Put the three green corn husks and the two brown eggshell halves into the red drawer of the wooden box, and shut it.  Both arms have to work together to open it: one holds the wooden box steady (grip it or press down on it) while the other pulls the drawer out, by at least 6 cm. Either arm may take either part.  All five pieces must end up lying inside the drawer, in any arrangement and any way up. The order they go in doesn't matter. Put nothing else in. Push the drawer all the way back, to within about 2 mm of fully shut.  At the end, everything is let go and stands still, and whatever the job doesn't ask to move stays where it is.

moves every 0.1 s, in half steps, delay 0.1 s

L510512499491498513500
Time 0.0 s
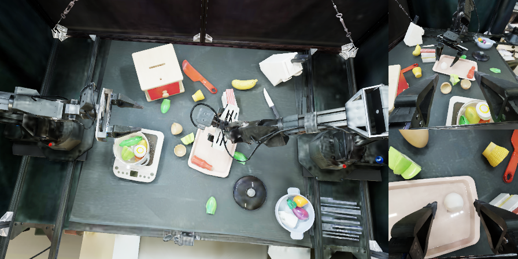C574 R519704314464586535537478590062 L465664306598519498500488401064

L520522497483496525500
L536540502470486548461
L546554508459478564461
L543568518456464572473
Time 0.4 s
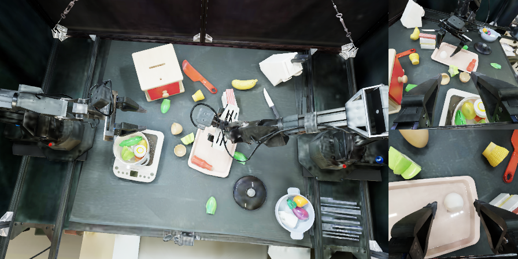C574 R519704314464586535537478590062 L468671307592539500510476403042

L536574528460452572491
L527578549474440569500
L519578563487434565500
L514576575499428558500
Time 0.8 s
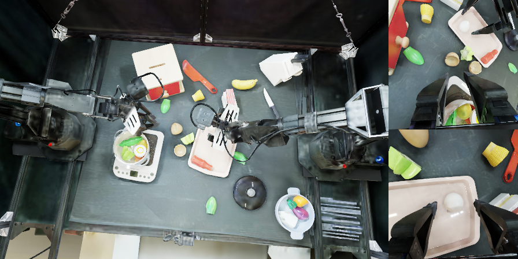C574 R519704314464586535537478590062 L472687312564577509553465423025

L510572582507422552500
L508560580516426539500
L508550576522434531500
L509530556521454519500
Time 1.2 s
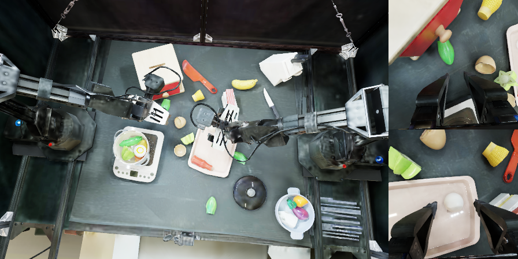C574 R519704314464586535537478590062 L472702324526591532590489458025

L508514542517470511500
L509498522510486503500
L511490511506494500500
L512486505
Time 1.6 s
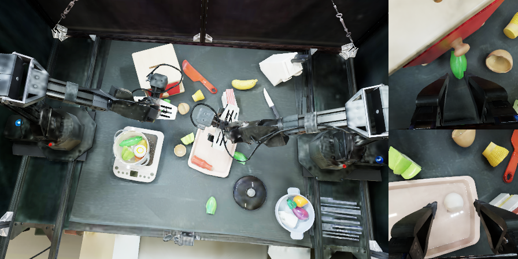C574 R519704314464586535537478590062 L472707330511590543597500475025

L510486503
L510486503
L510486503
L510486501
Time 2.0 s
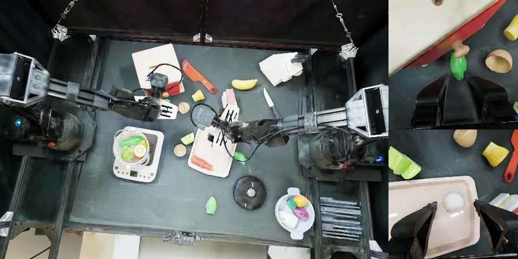C574 R519704314464586535537478590062 L472706331511589543597500475025

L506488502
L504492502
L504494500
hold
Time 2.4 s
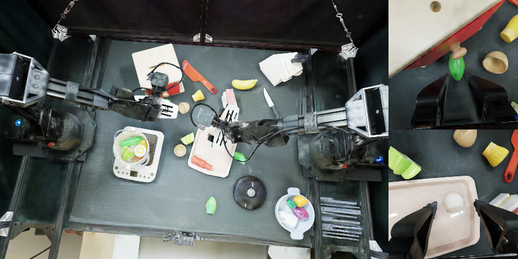C574 R519704314464586535537478590062 L473705331512589544597499475025

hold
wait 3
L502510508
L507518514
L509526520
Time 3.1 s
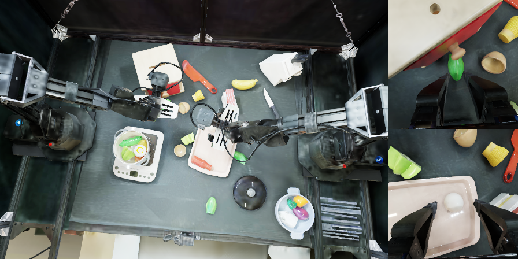C574 R519704314464586535537478590062 L474705331513589544597499475025

L507530524
L503530518
L501528512
L498524506
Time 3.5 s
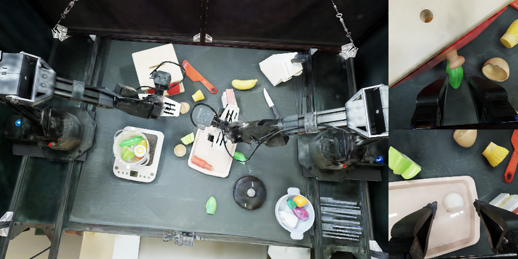C574 R519704314464586535537478590062 L475709334513589544597498475025

L498520504
L482514499
L468510494
L447510487
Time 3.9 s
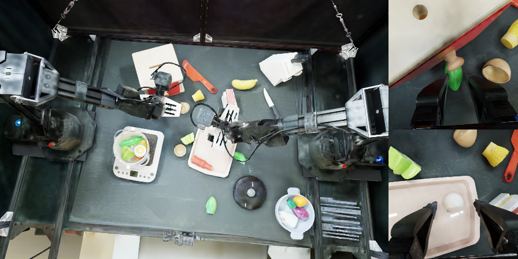C574 R519704314464586535537478590062 L475710334513589544597498475025

L439508479
R488480507501486490500 L433508479498504502500
R479460515505472480500 L431508480498506504500
R452444531506448468500 L429508484496512504500
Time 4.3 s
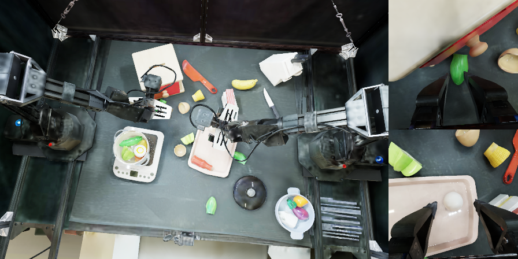C574 R519703314466588534530475592062 L466710332514589544597497475025

R436442537506430460500 L427510486496518506500
R426456542502420456500 L425510488494524506500
R422468542498418458500 L425510490492526506500
R418486544494418462500 L424510496492526508500
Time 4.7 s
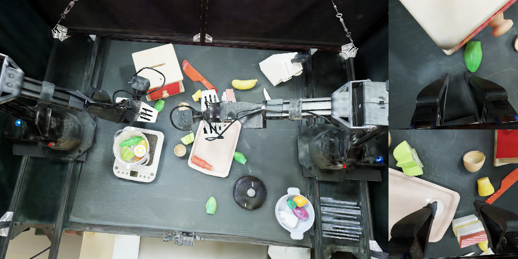C574 R510697321479594525477471593062 L456710329518590540593497464025

R414496547494420466500 L422512500492524508500
R428512540495446478500 L422514504492518508500
R442518531495470490500 L422514506494514506500
R463508516498488498500 L430514508496506506500
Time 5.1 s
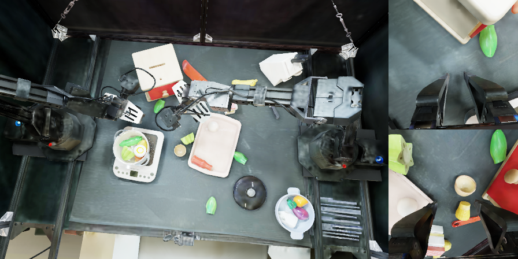C574 R498700329491599514435483574062 L446709329522591534587497451025

R478494507498496504500 L442514507496502506500
R484482501500498506500 L460514502496500506500
R486482501500498506500 L472516499498500506500
R488482501 L478516497498500506500
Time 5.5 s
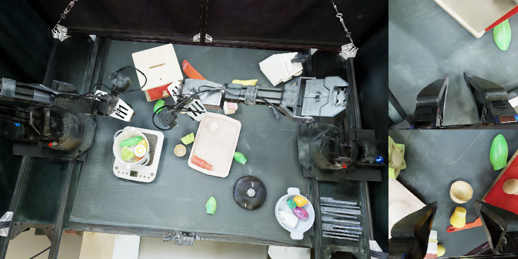C574 R496702330492599513433485573062 L440709331523592533586497449025

R488482501 L484514497498500506500
R490484501 L484514497498500506500
R494486500 L484514497498500506500
R496490500 L486512499
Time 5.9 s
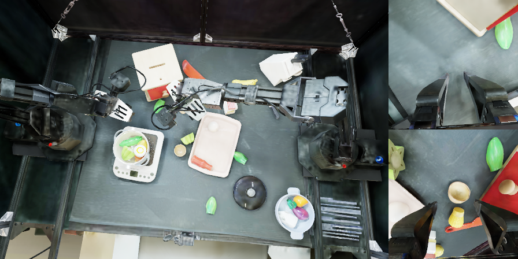C574 R495701330491599513433485572062 L439709330522592533586497449025

R498492500 L490510499
R498490500 L494506500
R498494500
R498494500
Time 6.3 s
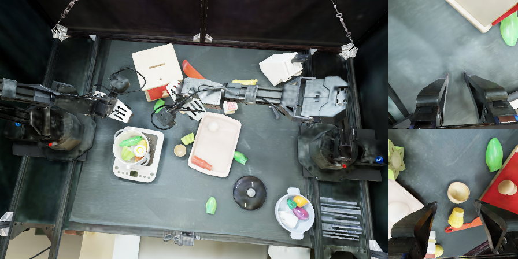C574 R495701330491599513433484572062 L437711330521592532586499449025

R500494500
R500494500
hold
hold
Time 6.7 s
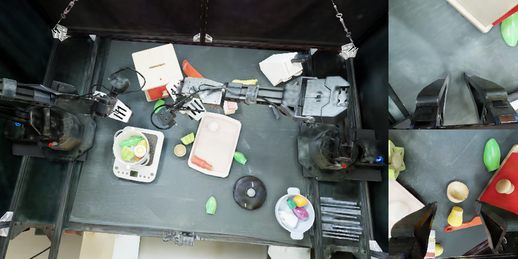C574 R494700330490599513433484572062 L437711330521592532586499449025

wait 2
R496506500
R492506502
R492526502
R496552504
R498560504
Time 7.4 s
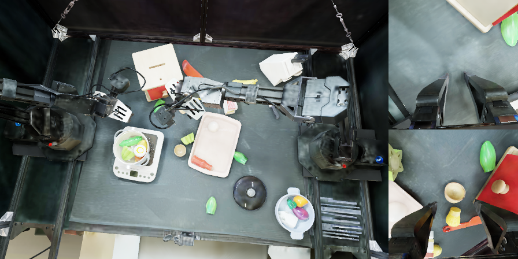C574 R493700330488598513433482572062 L437711330521592532586499449025

R504558504
R508548504498500494500
R510540501498500494500
R512534501498502492463
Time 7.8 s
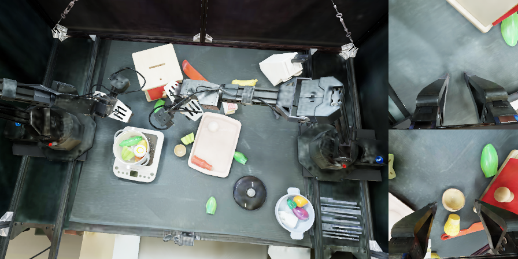C574 R491704331487598513433481572062 L437711330521592532586499449025

R510530497498502492463
R510530497498500492476
R508526500500500494488
R508526500500500494488
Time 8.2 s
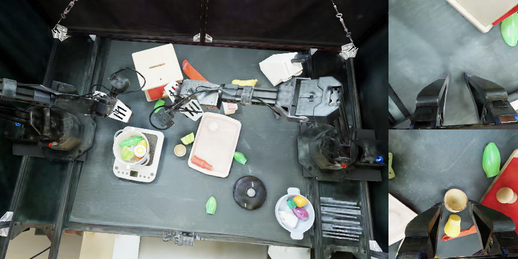C574 R492705331488598513433482572039 L437711330521592532586499449025

R508524500500500494488
R508524500
R508522498
R510508495
R512490493
R505486474499470490490
R496482454499440484490
R485482443499416484490
R481486435497404484490
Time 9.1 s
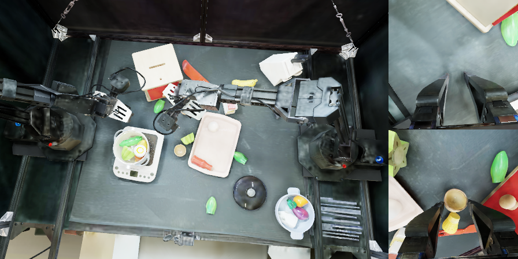C574 R493703328493599511417488554039 L437711330521592532586499449025

R483496437495400484490
R485502443493402484490
R483508443493408486490
R483514443493414488490
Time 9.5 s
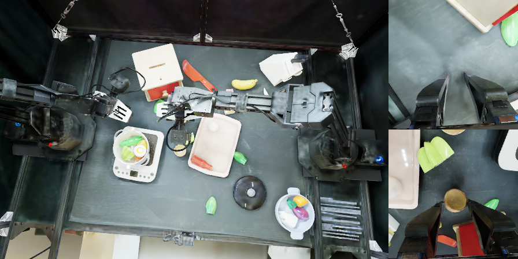C574 R490703319497600504400498496039 L437711330521592532586499449025

R487522453494440492490
R492528464496466496490
R495520478498486498490
R499516484500492498490
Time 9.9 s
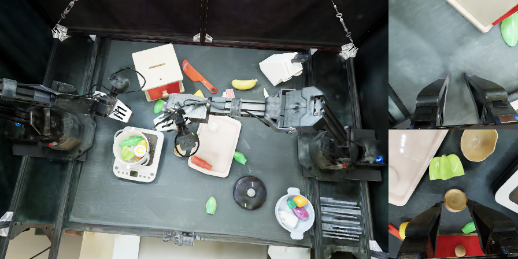C574 R488705313500600501407501464039 L437711330521592532586499449025

R501516484500496496518
R501516484500496496518
R501514486500496496513
R499504490
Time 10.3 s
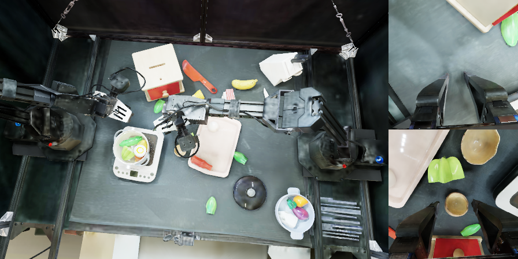C574 R488707312501600501407501462055 L437711330521592532586499449025

R500502492
hold
hold
hold
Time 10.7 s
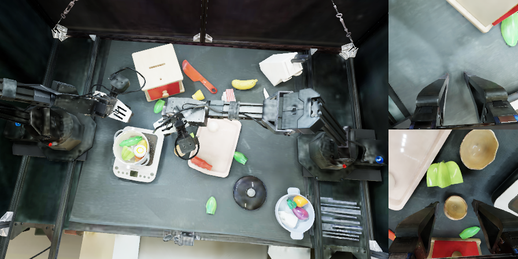C574 R488707311502600501408502461056 L437711330521592532586499449025

hold
R498456500
R498414500
R542406508512506505507 L520484499502488502521
R583410512527512513507 L540468500502476502521
R609420512537516518500 L586460499510450501514
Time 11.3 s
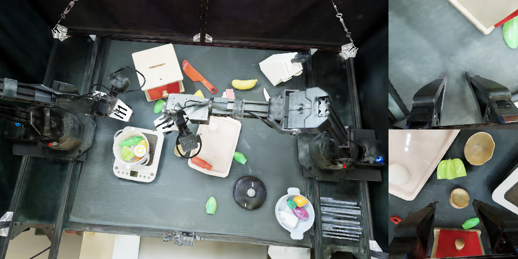C574 R492697312502600505407504463060 L438710331518592534588500453038

R619434512539516518500 L618460500516430501500
R601450511529512513500 L634474497522426501500
R581464512516506507500 L636484499526428499500
R549482509508504504500 L616492498520452497500
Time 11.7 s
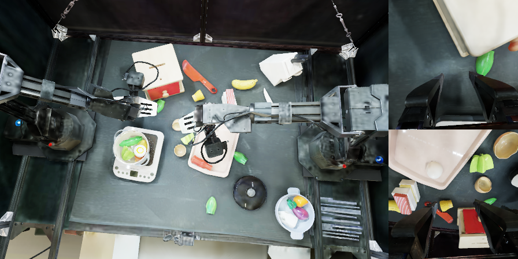C574 R509686313494597524404502471062 L456706331499589545600504494044

R526494507 L592496497512476497500
R512500503 L556494497506492496500
R508502502 L530490496502496496500
R508502502 L516488495
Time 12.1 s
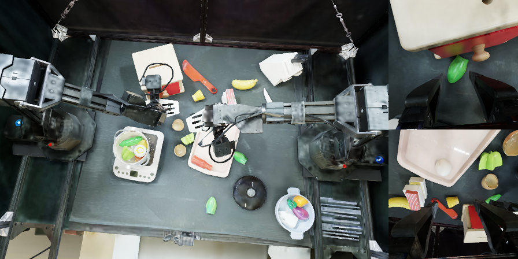C574 R513684314493596527404501471062 L468707332491586551599504511044

R506500500 L512488495
L514488495
L512488495
L510490495
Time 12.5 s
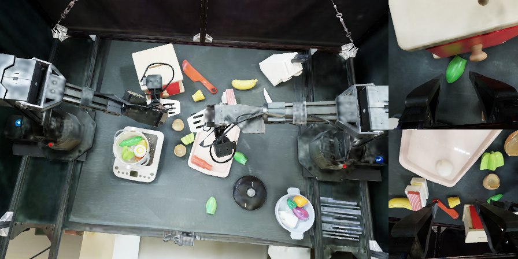C574 R514685314493596527404501472062 L469706332491586551599504512044

L506492496
L506494498
L504494498
L502496500
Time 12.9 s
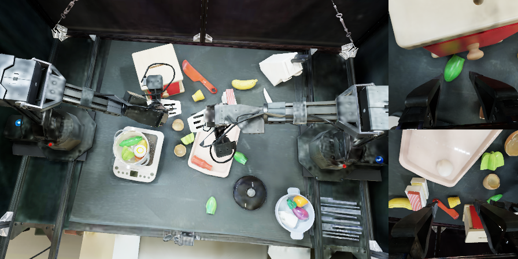C574 R514685314493596527404501472062 L470706331492586551599503511044

hold
hold
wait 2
L495510510
L489520521
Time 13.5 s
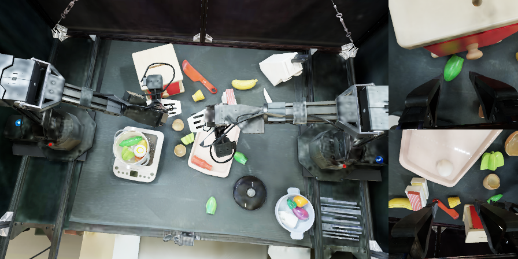C574 R514685314494596527404501472062 L470705331492586551599502511044

L487528525
L480534529
L481532521
L481532515
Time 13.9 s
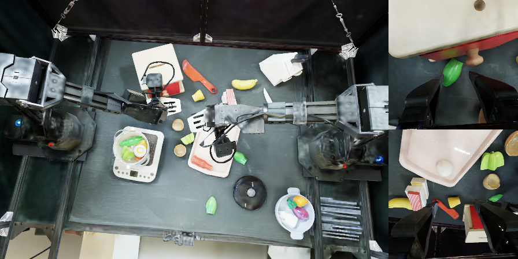C574 R514685314493596527404501472062 L470708334495586551599500511044

L484526509
L484522507
L484518507500500506487
L484514509500500506487
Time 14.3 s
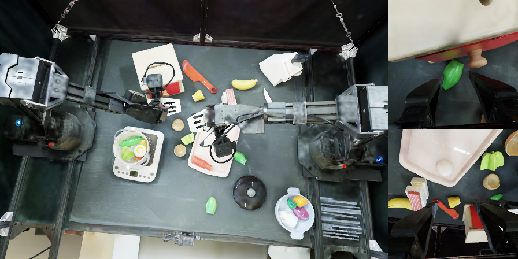C574 R514685314494596527404501472062 L470710334495586551599500511043

L484514507500500504490
L484514507
L484514507
L486512507
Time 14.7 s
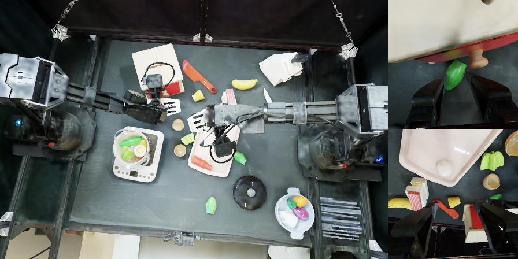C574 R514685314494596527404501472062 L470710334495586551600500510033

L488510507
L490508505
L494506502
L494506502
